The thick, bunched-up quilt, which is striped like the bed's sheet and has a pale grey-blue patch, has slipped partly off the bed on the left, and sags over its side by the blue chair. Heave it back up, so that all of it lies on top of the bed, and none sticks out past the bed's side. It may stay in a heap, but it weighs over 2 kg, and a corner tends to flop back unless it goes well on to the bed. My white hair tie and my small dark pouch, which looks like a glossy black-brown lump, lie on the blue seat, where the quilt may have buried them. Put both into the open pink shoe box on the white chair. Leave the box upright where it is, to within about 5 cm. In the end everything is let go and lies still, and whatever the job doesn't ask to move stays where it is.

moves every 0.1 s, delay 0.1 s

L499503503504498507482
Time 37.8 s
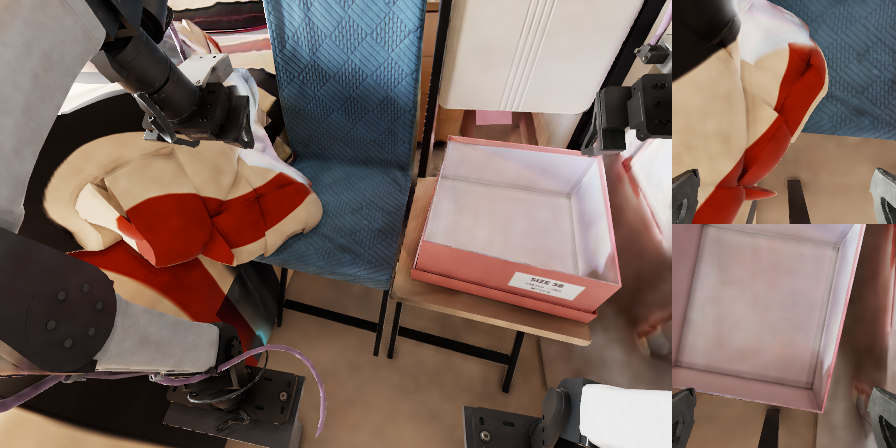C549 R583567328508589545598500482090 L450567354510590542598499479090

L498505506509495513482
L497505509513493519473
L493499513518491521481
L489495517521489522472
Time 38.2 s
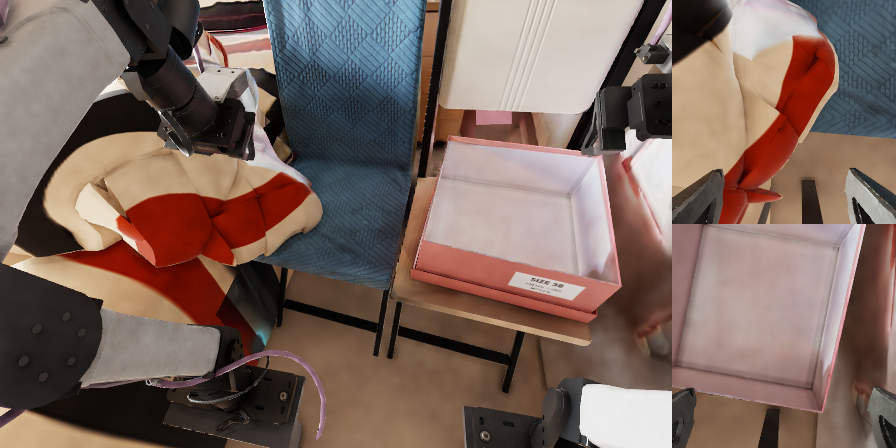C549 R583567328508589545598500482090 L452572353499589545597512479059

L487495519521488522482
L485494519522487523473
L485492518522487523482
L483491517522486523479
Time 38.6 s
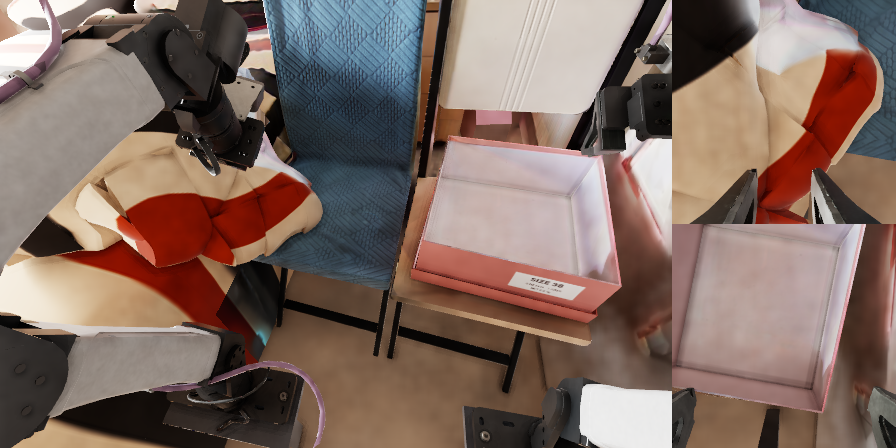C549 R583567328508589545598500482090 L451576356475577558591539487018

L482489516522486523488
L478489515520484523495
L474489513517482523500
L471489511515481523500
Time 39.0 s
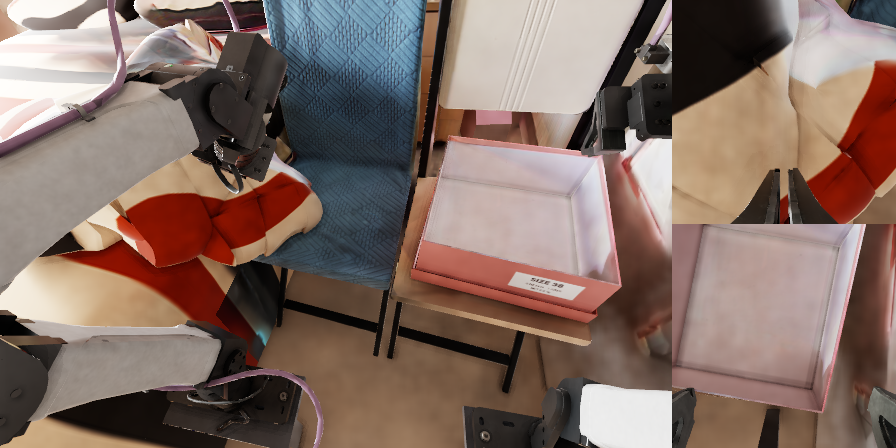C549 R583567328508589545598500482090 L448577358456563564582558500004

L470492510513481524500
L469493508511483522496
L467490507511484520500
L461486508509487515500
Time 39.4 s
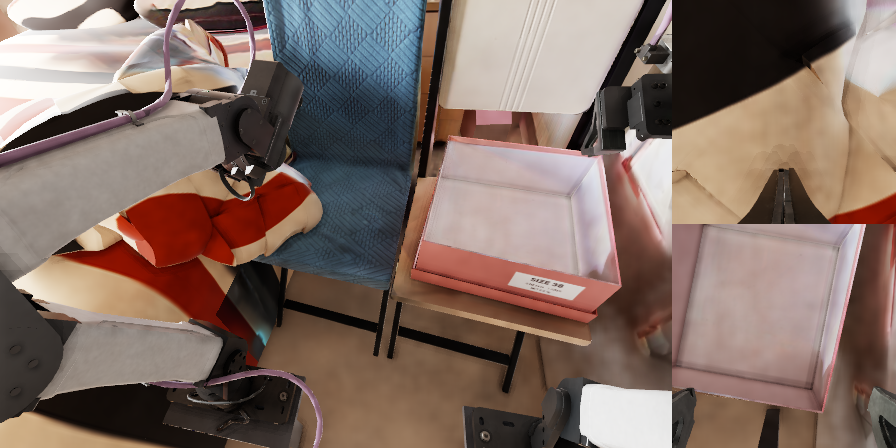C549 R583567328508589545598500482090 L441578361435546560566573516000

L456484510508489510500
L454482511506491507500
L448478512507490506500
L439475512509487506500
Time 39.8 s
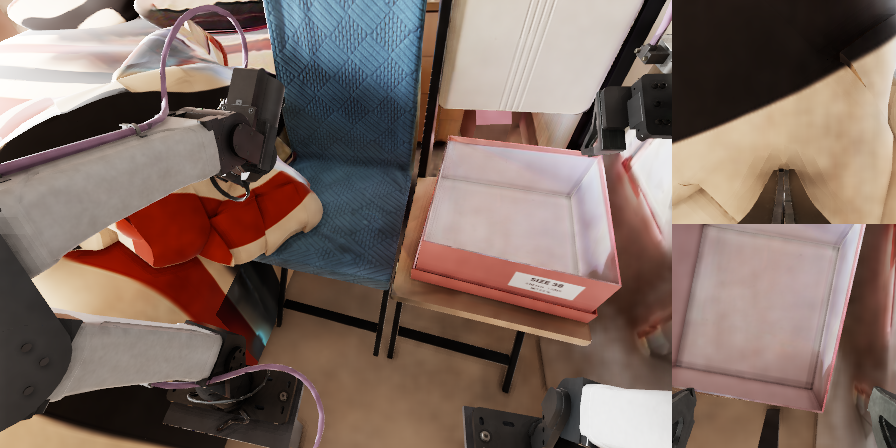C549 R583567328508589545598500482090 L432579364431542559562577517000

L434473510510485507500
L428476507508483508500
L424482503505481509500
L425489501500482509500
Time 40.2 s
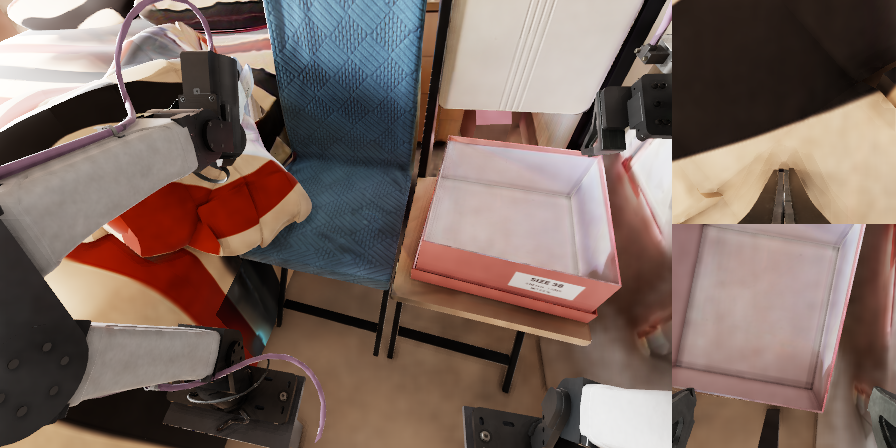C549 R583567328508589545598500482090 L422572370430536562562574527000

L430500499495484508500
L429501498494484507500
L426502498495484505500
L434503497496486504500
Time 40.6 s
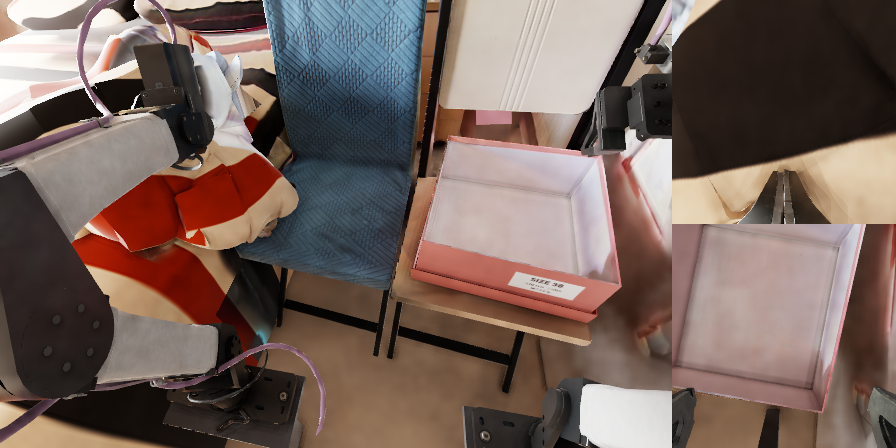C549 R583567328508589545598500482090 L408569373425533558558575532000

L437504500497489503500
L443514505494493501500
L445520507492495499500
L442520507493495499500
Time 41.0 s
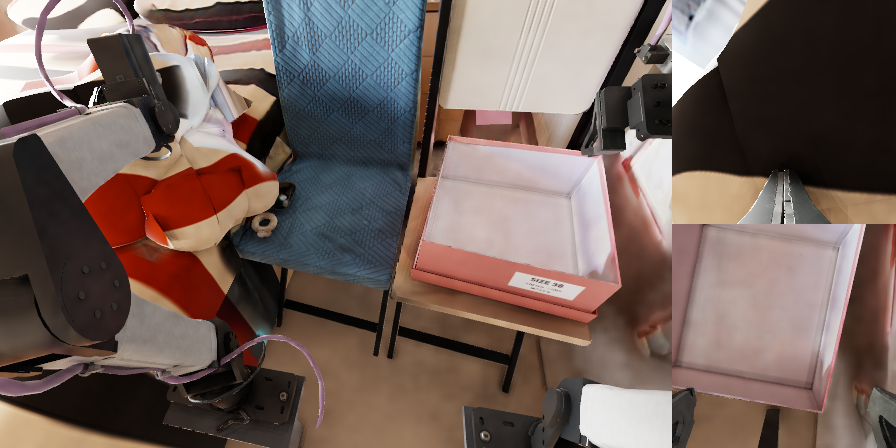C549 R583567328508589545598500482090 L393564374420528553552576539000

L440523507493496498500
L441524508494496498500
L442522508494497498500
L442524508494497497500
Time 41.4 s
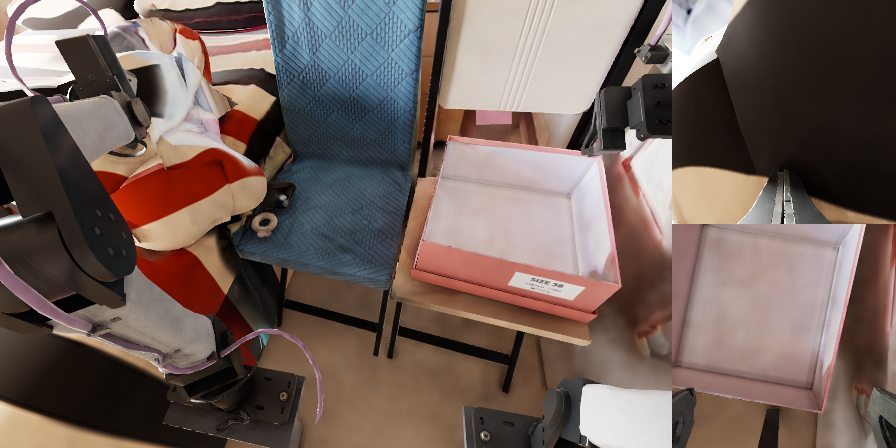C549 R583567328508589545598500482090 L378566379419531551553577537000

L441523506494496498500
L438523505494495498500
L434523503495494498500
L433524501495493499500
